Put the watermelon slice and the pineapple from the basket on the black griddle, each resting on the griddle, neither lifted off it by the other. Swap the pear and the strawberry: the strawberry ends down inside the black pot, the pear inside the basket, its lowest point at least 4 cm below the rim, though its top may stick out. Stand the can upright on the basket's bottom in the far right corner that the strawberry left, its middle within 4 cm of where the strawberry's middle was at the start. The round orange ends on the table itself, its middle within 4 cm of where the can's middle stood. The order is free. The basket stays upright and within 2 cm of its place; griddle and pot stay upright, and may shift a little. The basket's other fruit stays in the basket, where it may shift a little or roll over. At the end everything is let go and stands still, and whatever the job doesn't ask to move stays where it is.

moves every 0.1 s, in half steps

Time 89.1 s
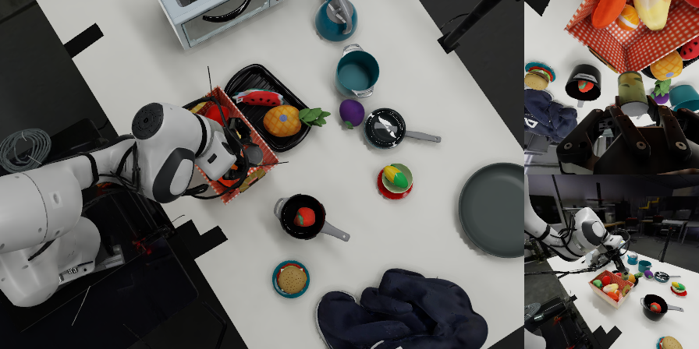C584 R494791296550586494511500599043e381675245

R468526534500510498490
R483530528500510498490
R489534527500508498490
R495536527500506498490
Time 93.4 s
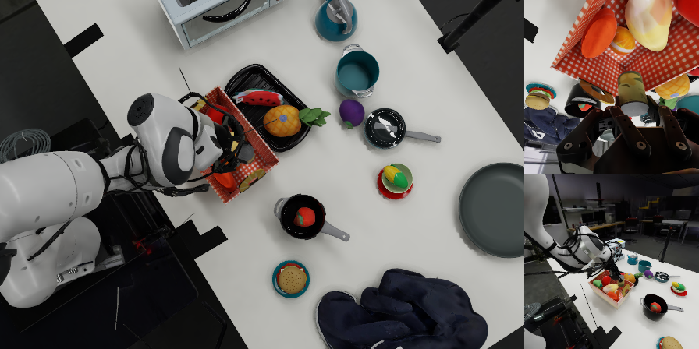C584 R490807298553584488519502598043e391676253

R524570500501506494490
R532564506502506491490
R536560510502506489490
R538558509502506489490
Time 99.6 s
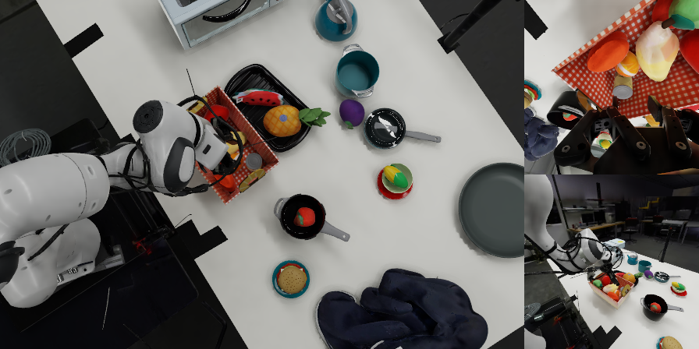C584 R484813300541591493491512599051e392677253

R489490494485450519500
R489492494485448519500
R487492494485448517500
R485494495485448517500
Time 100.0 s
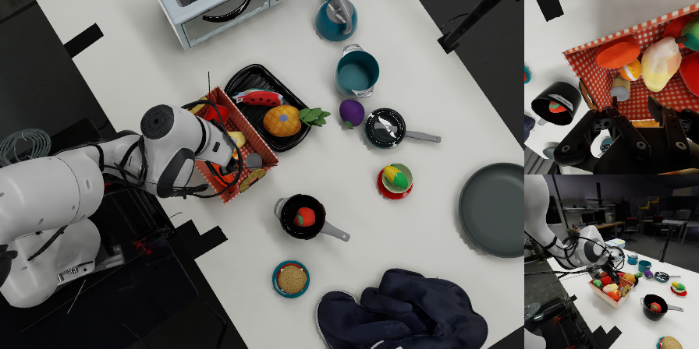C584 R483812299534594496465516592051e390676252

R485494495483450517500
R482496493481450520500
R482496493481450520500
R485498495481450520500
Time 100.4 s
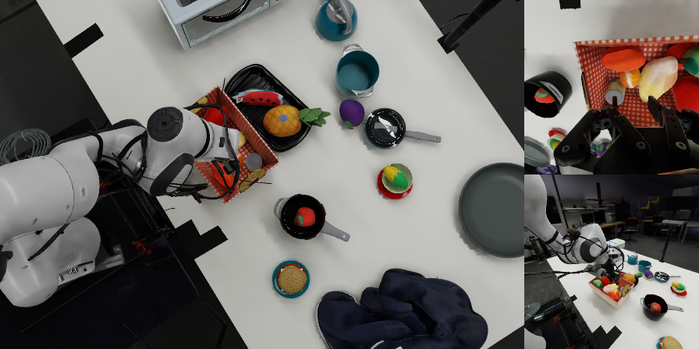C584 R480812299527596497444518581051e388676251

R489500494481450520500
R495504495481452520500
R502506498481452520500
R506510499481452520500
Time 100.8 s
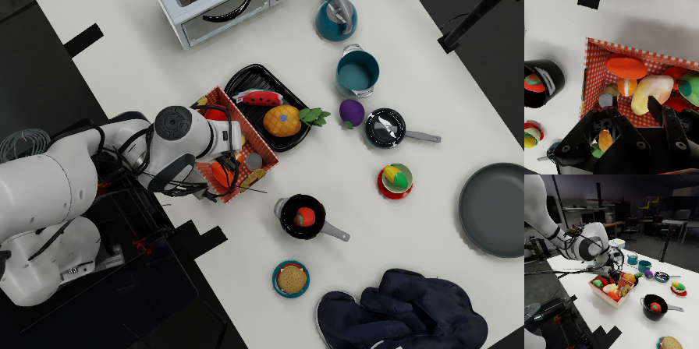C584 R477812297519598494423518561051e388676251

R509510502484466515500
R513510506490480512500
R513510506493490507500
R513508506495496505500
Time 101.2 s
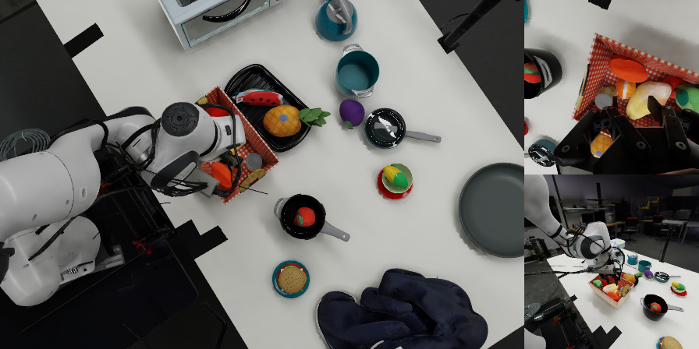C584 R477812297516598492416517551051e389676252

R513508506497498505500
R513506506
R513506506
R509504504
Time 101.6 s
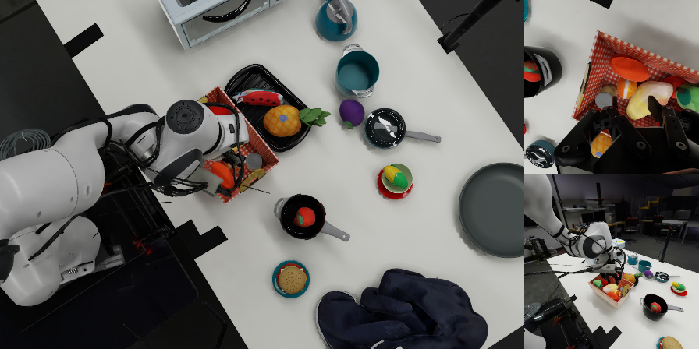C584 R478813297514599491415517550051e390676253

R505504503
hold
hold
R498498498
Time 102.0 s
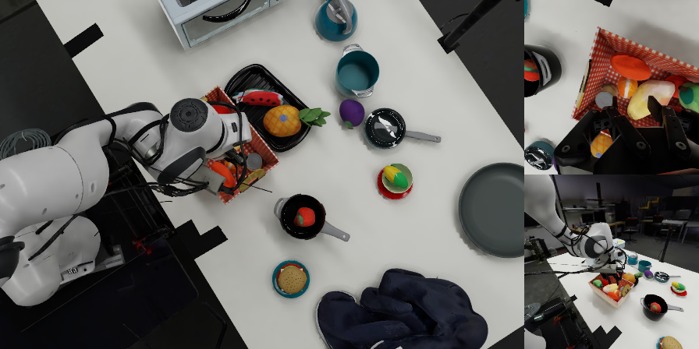C584 R479814298513599491415516550051e392677254

R498496498
R498496498
R498496498
R498496498
R498496498
R498496498
R498496498
R498496498
R495498497
R495500497
R495502497
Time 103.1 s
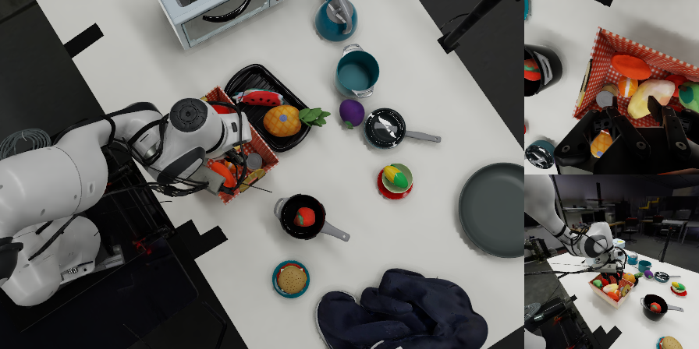C584 R479813298514599491415516550051e391677254

R495502497
R496502499
hold
hold
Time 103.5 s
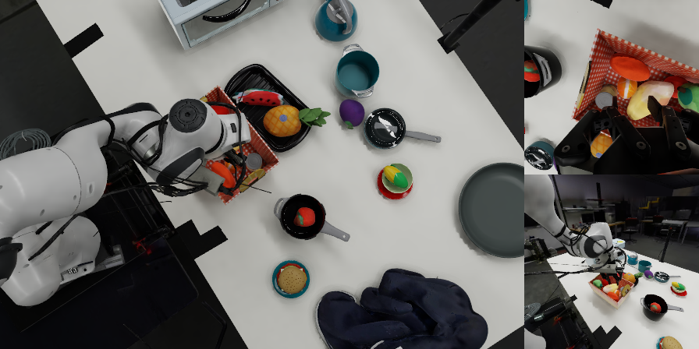C584 R478813297513599491415516550051e391677253

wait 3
R502526500
R504554497
R508574497
R513586495
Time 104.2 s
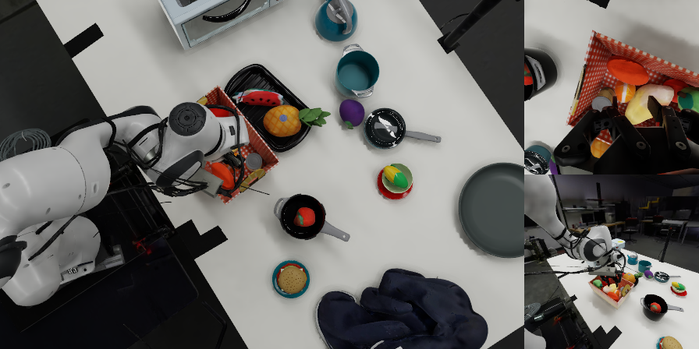C584 R477818297513599491415515550051e393677255

R516572497
R520564498
R520556500
R523546502
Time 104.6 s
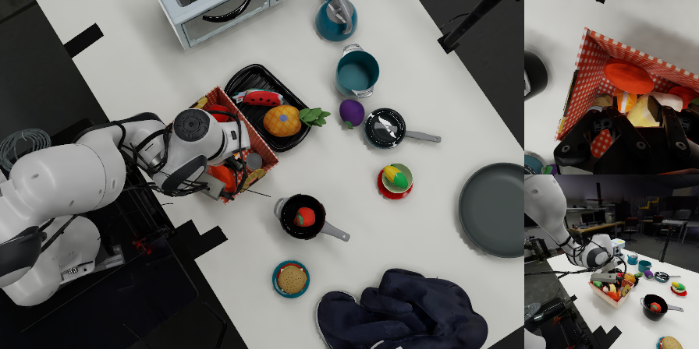C584 R477826296512599491414515549051e399679258

R523544502
R523540502
R525538504
R525532504
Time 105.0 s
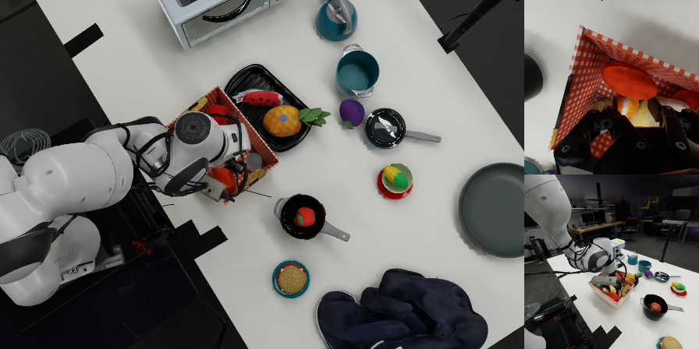C584 R477830295512599491414515549051e402681260

R525530505
R525530505
R523532506
R523530506
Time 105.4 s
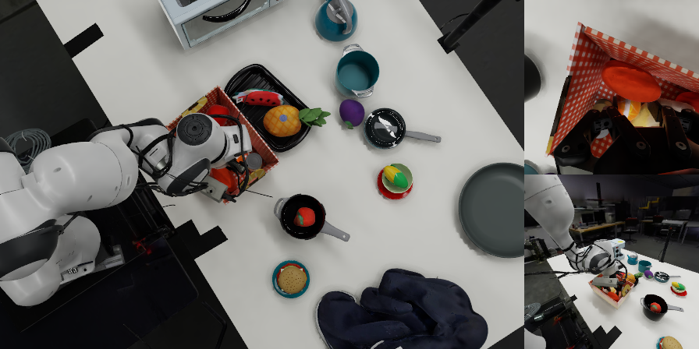C584 R478832295512599491414515549051e404682261

R521524506
R521520506
R520516507
R520514507
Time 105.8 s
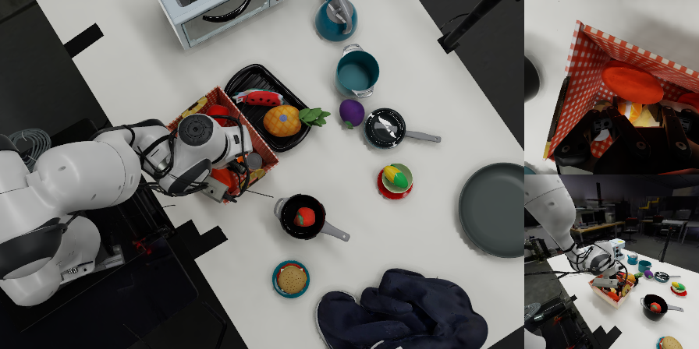C584 R478833295512599491414515549051e405682262

R520514507
R517514505
R513512504500502498460
R508508501500502498460
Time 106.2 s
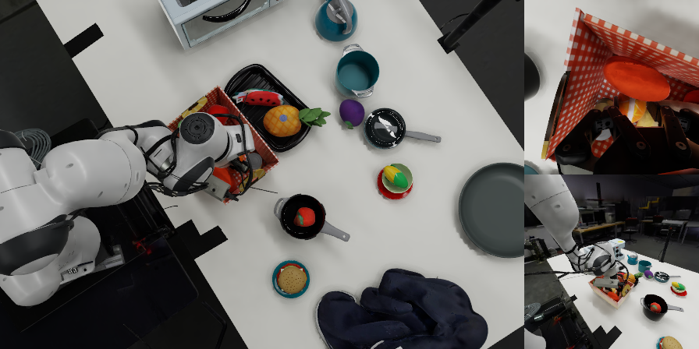C584 R480835296514599491415516550043e407684263

R504502499500502500460
R500498498500500500463
R498496498500500500466
R496496499500500500466
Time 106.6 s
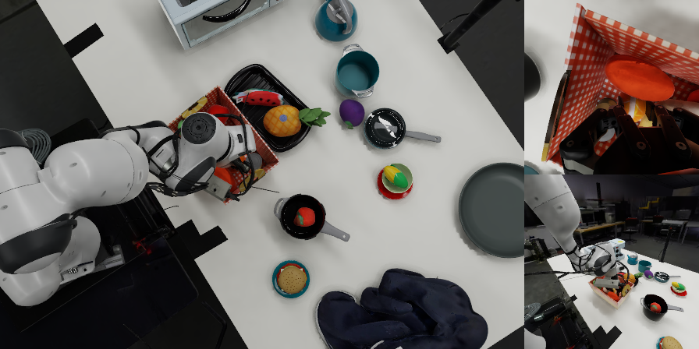C584 R481835296514599491415517550035e408684263

R496496499500500500466
R496496499
R496496499
R496496499
R496496499
R496496499
R496496499
R496496499
R496496499
R496498499
R496498499
R496500499
hold
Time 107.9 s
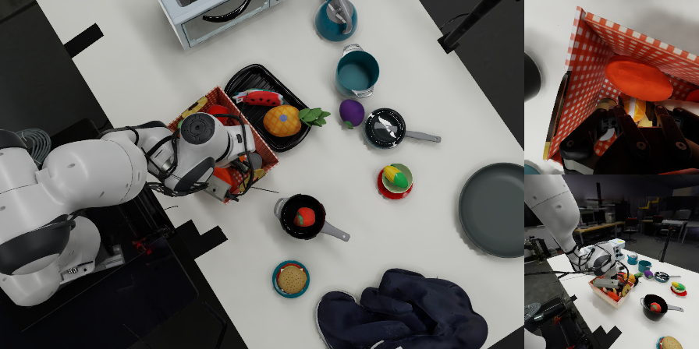C584 R480835296514599491415517550035e408684263

hold
hold
R498484502
R495466505
R493446505
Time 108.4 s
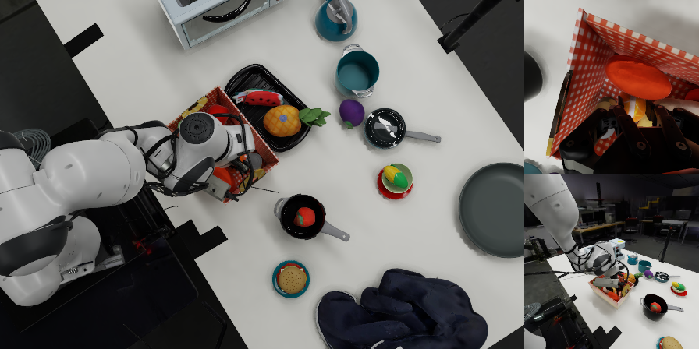C584 R481833296514599491415517550035e406683262

R487432506
R481408508
R475392509
R474376511
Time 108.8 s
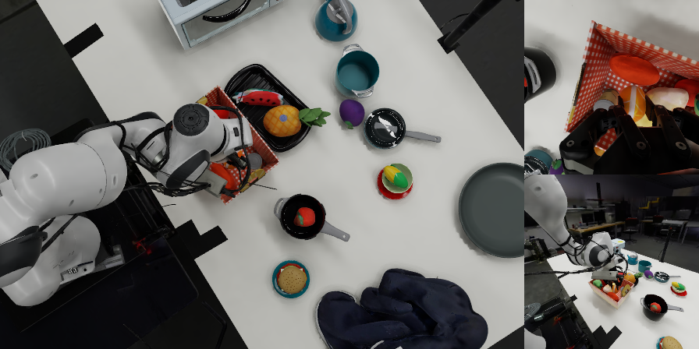C584 R480821297515598490416519551035e397679257

R472368511
R487378505503496504490
R502392498503494506490
R528418487503494506490
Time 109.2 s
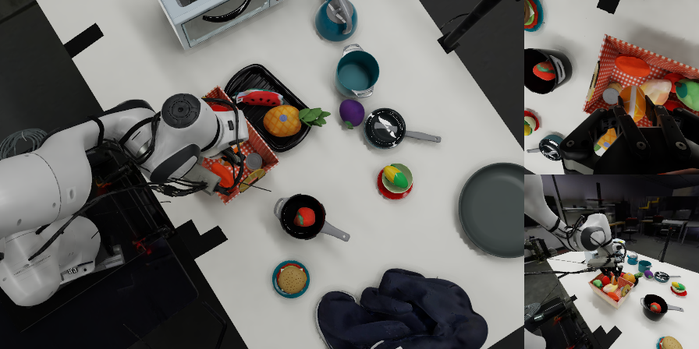C584 R479803296516598489417519552035e385675250

R553438478503494506490
R572452472503496506490
R586468468501496508490
R592478469501496508490
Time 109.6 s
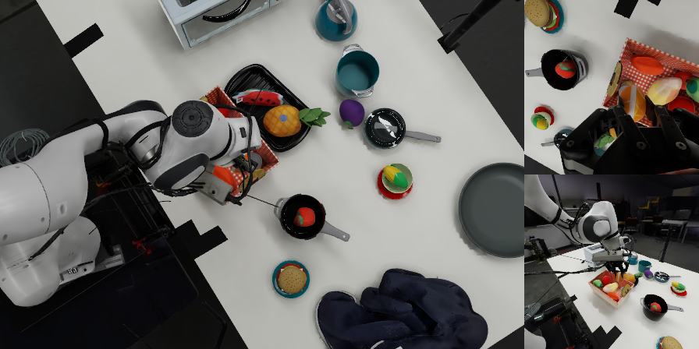C584 R487794290517598490417520551035e384675247

R598486472501496508490
R579498485501496508490
R581504485501496508490
R584506482501494508490
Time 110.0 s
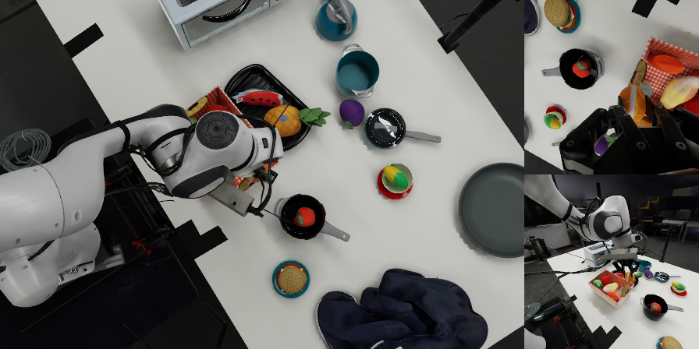C584 R497792285517598489417520552035e388676249

R595506476501494508490
R582506483503496508490
R586512482503496508490
R590516481503494508490
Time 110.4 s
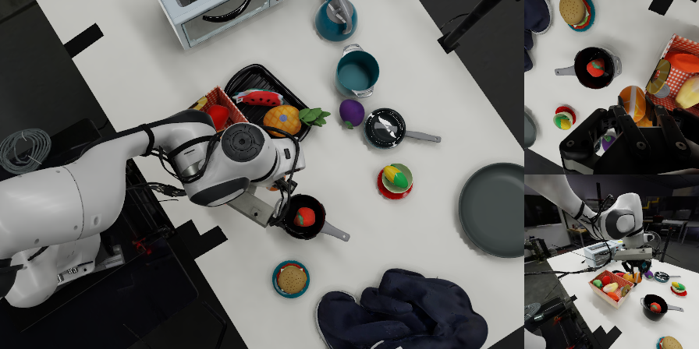C584 R508791280516598490417519552035e395677251

R599516476501494506490
R582516483501494506490
R586522482501496506490
R588526482503494506490
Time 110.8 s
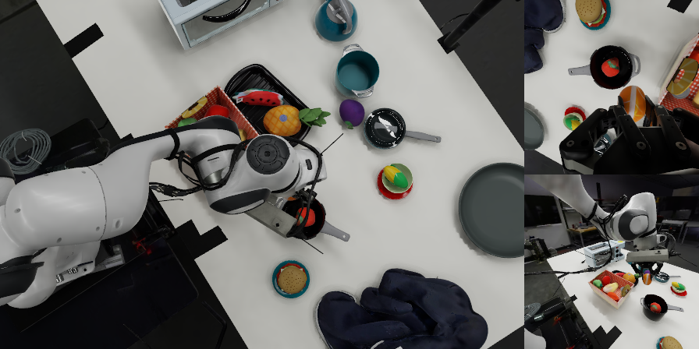C584 R518792274516598489417519552035e402680253

R600528478503494506490
R584526482503494506490
R586530482503494506490
R590536483503494506490
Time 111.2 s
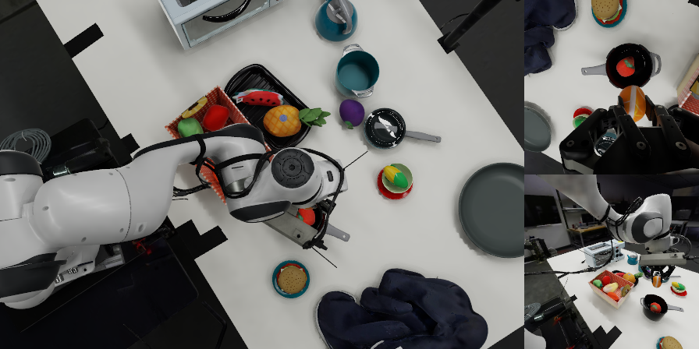C584 R527793270516598489417519552035e409683254

R598538478503494506490
R583536485503494506490
R585544484501494506490
R587548486503494506490
